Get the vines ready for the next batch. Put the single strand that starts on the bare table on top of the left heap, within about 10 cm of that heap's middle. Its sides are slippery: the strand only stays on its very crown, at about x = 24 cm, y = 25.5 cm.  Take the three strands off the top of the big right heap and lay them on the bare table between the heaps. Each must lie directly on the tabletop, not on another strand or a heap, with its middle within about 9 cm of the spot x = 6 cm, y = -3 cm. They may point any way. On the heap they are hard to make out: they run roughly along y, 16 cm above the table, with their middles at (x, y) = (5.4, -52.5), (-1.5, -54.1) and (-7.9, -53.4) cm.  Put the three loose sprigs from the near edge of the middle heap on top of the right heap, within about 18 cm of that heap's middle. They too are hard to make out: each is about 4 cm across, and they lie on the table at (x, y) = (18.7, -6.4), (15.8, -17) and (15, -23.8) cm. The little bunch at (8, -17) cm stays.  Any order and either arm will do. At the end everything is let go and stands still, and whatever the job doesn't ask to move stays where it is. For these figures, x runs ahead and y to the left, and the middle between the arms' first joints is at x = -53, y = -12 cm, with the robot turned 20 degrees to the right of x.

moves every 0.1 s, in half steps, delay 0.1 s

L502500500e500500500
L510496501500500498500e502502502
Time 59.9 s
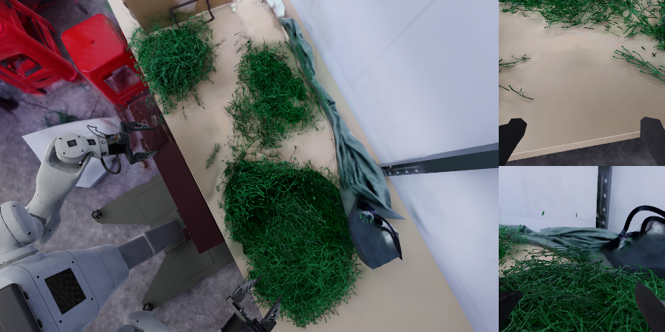C585 R515693178566525571573502431082e407722129 L415730295577560524529500404083e320715219

L522492502503500494500e505502507
L534488503503500492500e507504509
L542486502503500490500e509506513
L552480503505500488500e513506515
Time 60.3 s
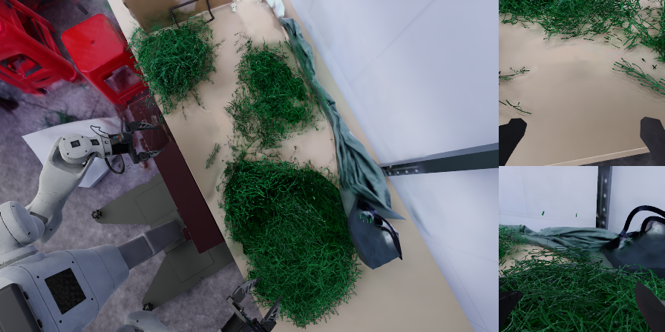C585 R515693178566525571573502431082e407722129 L421728296580555525530501405083e321716220

L558480500505498486500e514506518
L564474498504498484500e516508520
L569474497502498484500e518508524
L573472497502496482500e520508526
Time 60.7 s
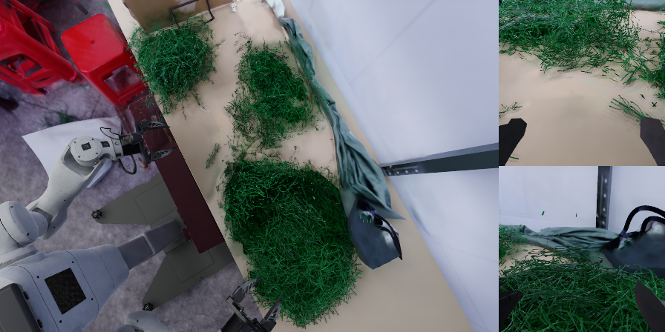C585 R515693178566525571573502431082e407722129 L434723296584545529533500405083e324717224

L573472491502496484500e522508526
L571474489499496486500e521506528
L572474487498494484500e523506530
L568480485495492485500e523504530
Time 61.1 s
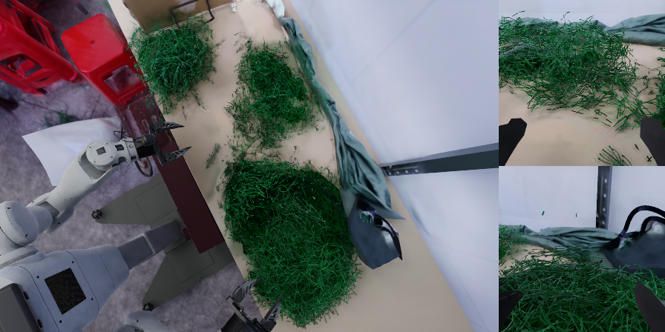C585 R515693178566525571573502431082e407722129 L449717295587535534537496407083e329719230

L564486480495492489500e525504531
L558492480495492491500e525504531
L555500475491492493500e525502531
L549510475490490499500e525500533
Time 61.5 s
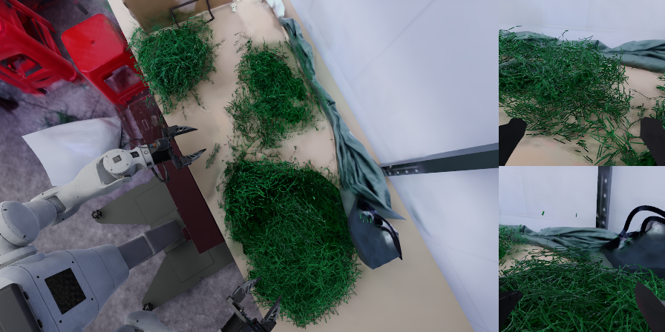C585 R515693178566525571573502431082e407722129 L460716291587531539544488411083e333719236

L541516472490490501500e525500533
L535522471490490503500e523498530
L527534471491488509500e523498530
L519538470493488511500e523496530
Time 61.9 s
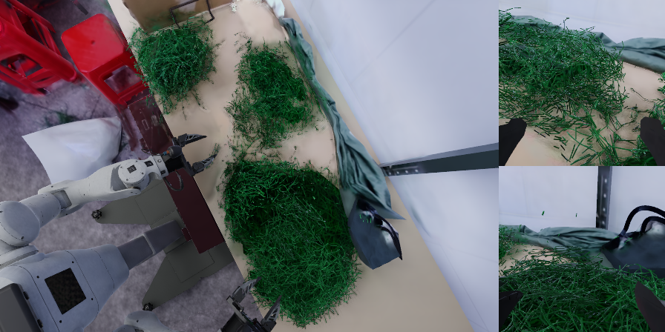C585 R515693178566525571573502431082e407722129 L467722286581537545553483417083e338719242

L511542469493490513500e521496528
L503546472492490515500e520494526
L496546476494490518500e520494526
L490548477496490518500e518494524
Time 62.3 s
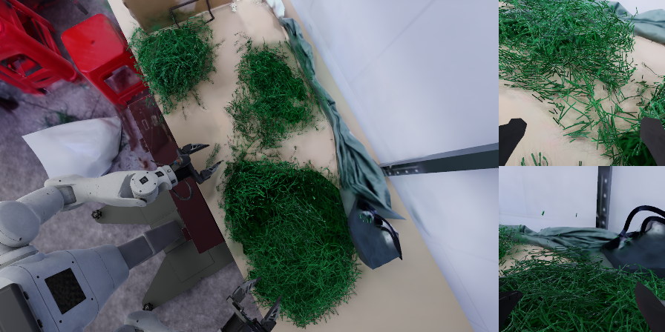C585 R515693178566525571573502431082e407722129 L467730281573548548561484423083e342718247

L484546480498490518500e516494522
L480544482498492520500e514494521
L479538486500492518500e514494519
L479532490500494516500e510494517
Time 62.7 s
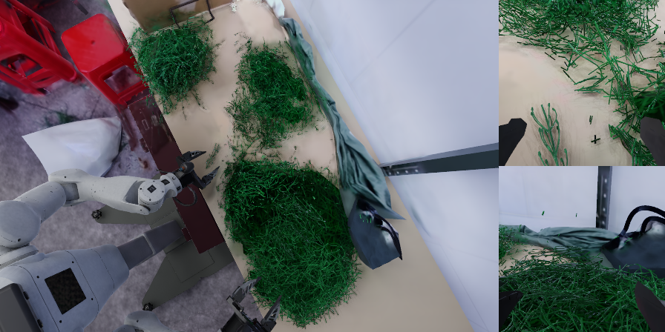C585 R515693178566525571573502431082e407722129 L463741277561559553570493429083e345717251

L479530490501496514500e509496513
L482522496501496512500e507496511
L486516497501496510500e507498507
L492508499e506498505
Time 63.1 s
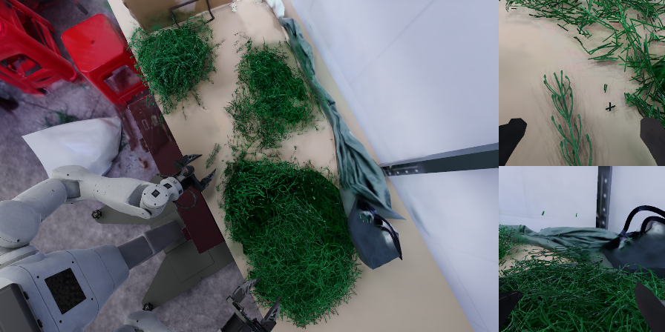C585 R515693178566525571573502431082e407722129 L459746276553564555573500431083e346716253

L498504498e502498502
hold
hold
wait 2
L502504502500496500474
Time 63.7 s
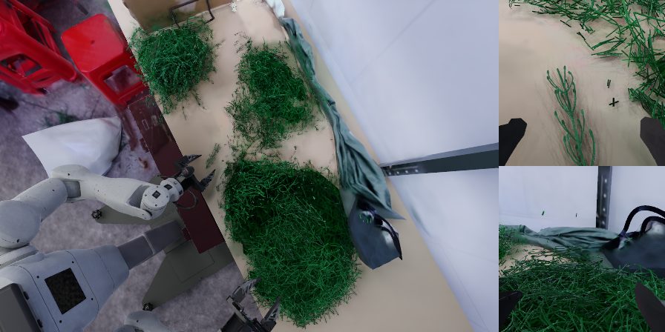C585 R515693178566525571573502431082e407722129 L458746275553564556573500431083e347716254

L502506504500494500474
L506506505500494500486
L505506507500494500500
L506506505500494500500e509512473
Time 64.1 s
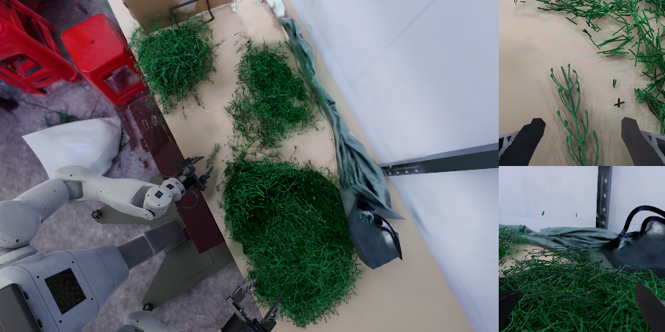C585 R515693178566525571573502431082e407722129 L459748276550565557575500434057e348717252

L504506504500494500500e509512469
L502510502498492500500
L504510504500492500500
L505508507500494498500
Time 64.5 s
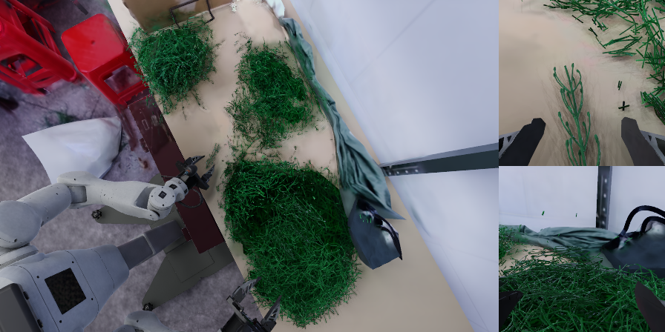C585 R515693178566525571573502431082e407722129 L459750278547565560579500439057e351719248

L506506505500494498500
L504506504500494500500e511510471
L504504502e509510469
L502508500498494500500
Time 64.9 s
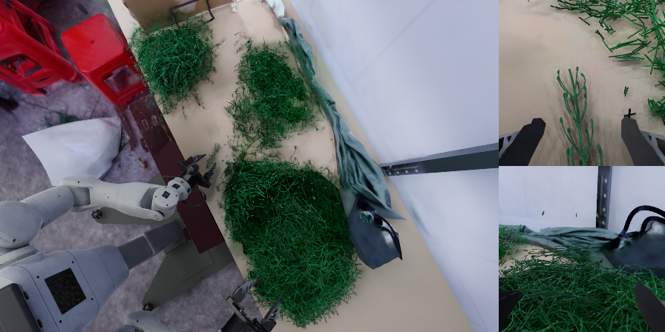C585 R515693178566525571573502431082e407722129 L460751279545564562581500441057e353719245

L502508504500492500500
L503506506500492500500
L505506507500494500500
L505506507500494500500e513506473
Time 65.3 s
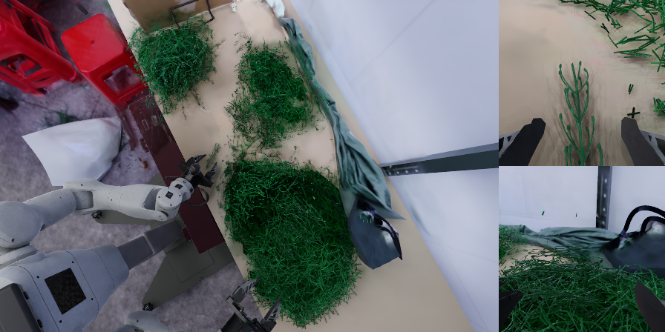C585 R515693178566525571573502431082e407722129 L460752280542564564584500445057e355720242

L503506508500492500500e511506467
L504510502498492500500
L504510502498494498500
L503506506500494498500
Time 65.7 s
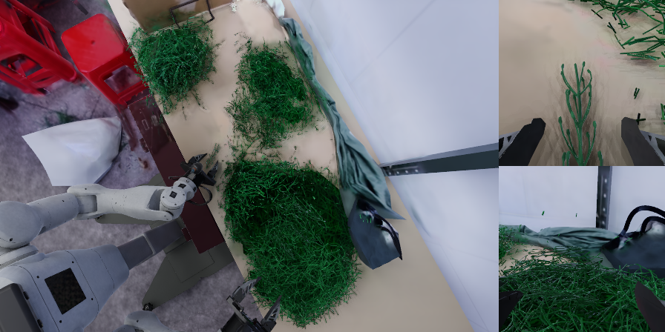C585 R515693178566525571573502431082e407722129 L461754281538564566587500450057e358721237

L503506506500494500500e515502475
L505504507500492500500e517504472
L504508500498494500500
L502508500
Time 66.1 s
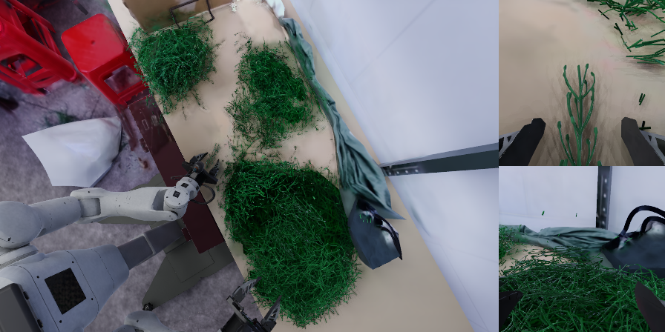C585 R515693178566525571573502431082e407722129 L462756282535565568589500454057e360721235

L500506502
L500508502
L500510500e500502480
L500512500e500502478
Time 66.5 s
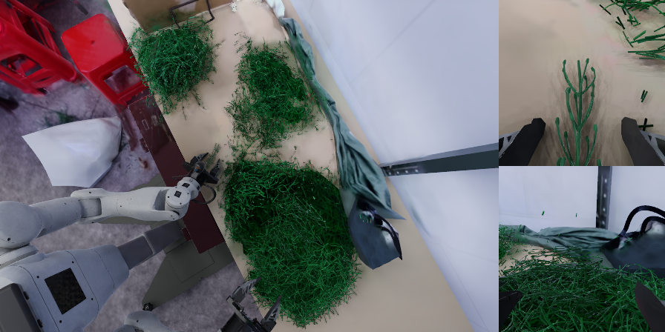C585 R515693178566525571573502431082e407722129 L462757283535564569589500454057e360721234

L498516496
L498514498
L500500500500500500500
hold
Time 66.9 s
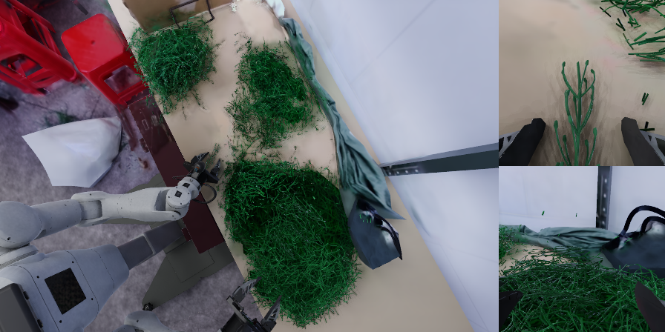C585 R515693178566525571573502431082e407722129 L462757283536563569589500454057e360722232

L500500500
hold
L500498500500500500460
L500496500500500500460
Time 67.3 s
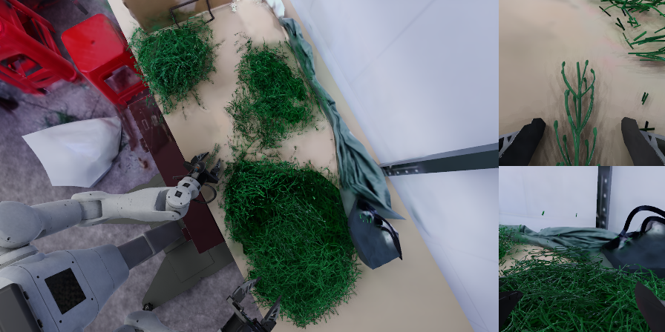C585 R515693178566525571573502431082e407722129 L462757283535563569589500454050e360722232

L500496500500500500460
L500498500500500498477
L500498500500500498482
L500498498500500500482
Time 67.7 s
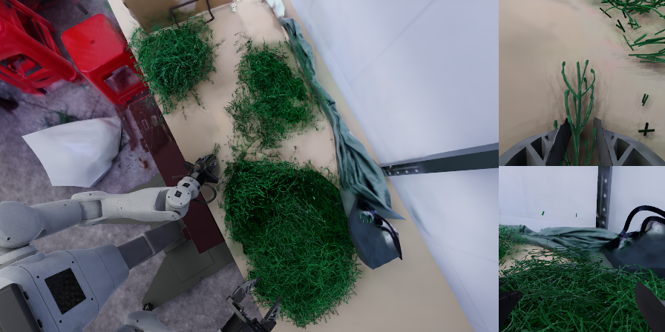C585 R515693178566525571573502431082e407722129 L462757283536563569589500454020e360722232

L500500500500500500482
L494484518
L488468535
L482448559
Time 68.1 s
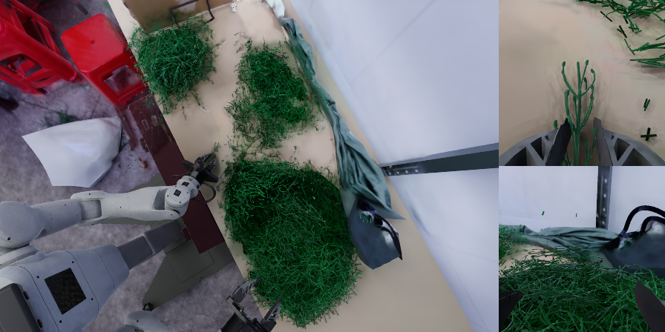C585 R515693178566525571573502431082e407722129 L461754286536564568589500454020e360721234

L477436572
L476430580
L476432580e504496520
L476434580e508494523
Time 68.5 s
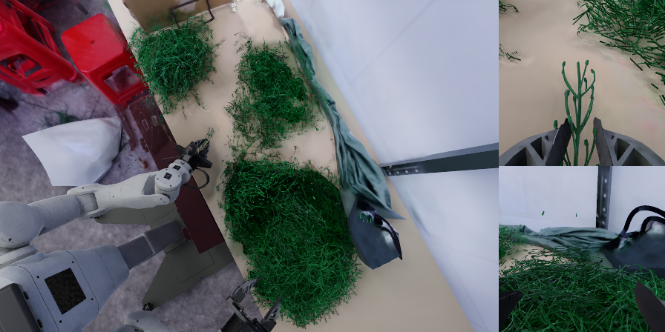C585 R515693178566525571573502431082e407722129 L457743299536564568588501453020e359721239

L476436578
L476436582
L476438584500498498490
L478446576
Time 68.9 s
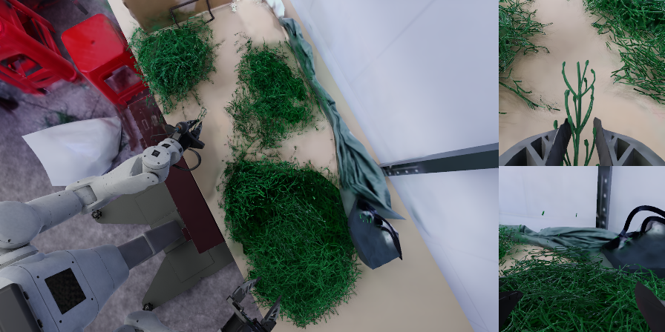C585 R515693178566525571573502431082e407722129 L451730317535564568589500454020e359718246

L481452568e492476563
L484462557e485474567
L478464564
L478468564
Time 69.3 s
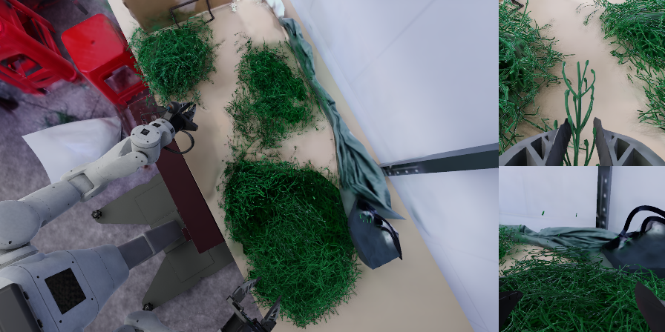C585 R515693178566525571573502431082e407722129 L448722329536564568589500454020e358714257

L480470562e482468559
L480472562e473460566
L473472570
L478476564
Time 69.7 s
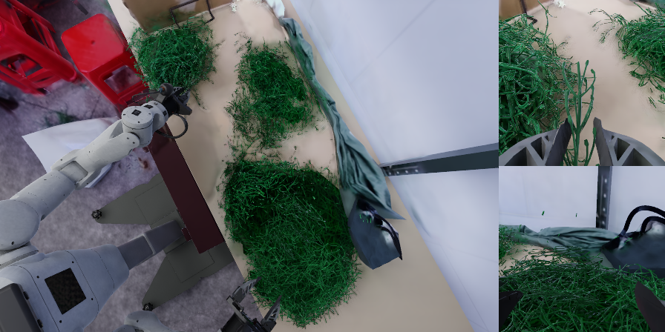C585 R515693178566525571573502431082e407722129 L444717340536564568589499454020e355709266

L478482564e475456554
L477486568500500502490e466446559
L473484570
L475488568
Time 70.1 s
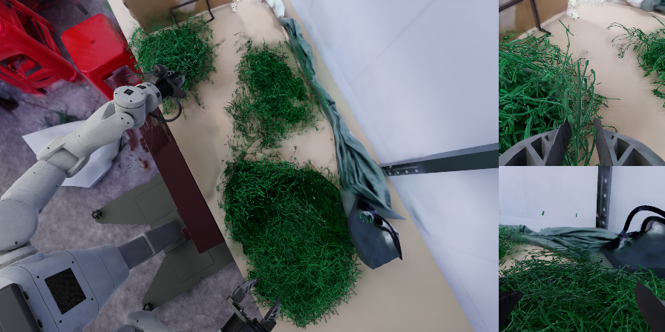C585 R515693178566525571573502431082e407722129 L440714352536564568589500454020e350701276

L475494568e474450540
L473494566e472446541
L471494569
L475500570
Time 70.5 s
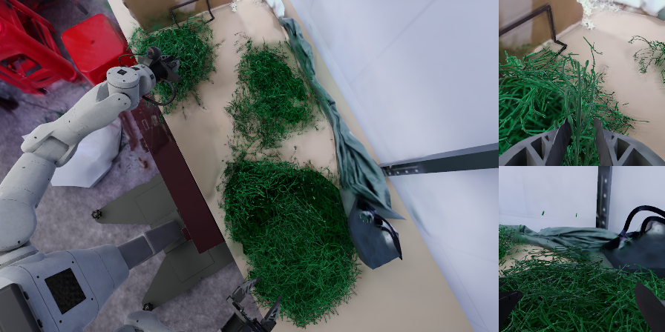C585 R515693178566525571573502431082e407722129 L435714367536564568588500453020e346691283

L475500566
L478508564e496460524
L480516562e498460522
L474514560
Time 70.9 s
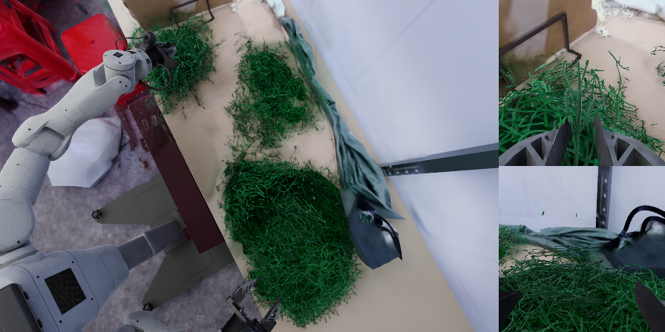C585 R515693178566525571573502431082e407722129 L432716378536564568588499453020e345686286

L484506537
L491512525
L496522522
L496526518
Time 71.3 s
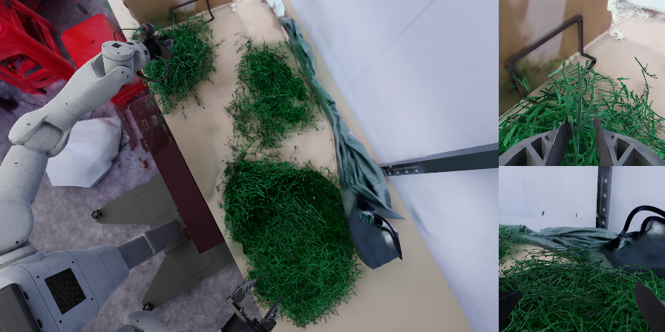C585 R515693178566525571573502431082e407722129 L429718386535564568589500454020e346683288

L499520514
L499514512
L499512510e504490504
L499510506e504490504
